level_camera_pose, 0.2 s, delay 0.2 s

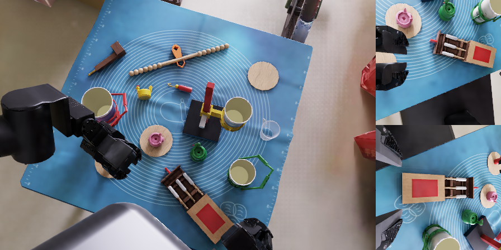R 94 897 -30, -34 86 37, 74 0 67, 82. L -148 869 141, 32 92 -25, -61 -1 -80, 17. Camera 941, 0 96 28, 100 0 0
R523724242466586537574500567082 L463717285532592475439499420017

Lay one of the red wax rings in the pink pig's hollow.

R523724242466586538574500567082 L445714289524596488455500411036
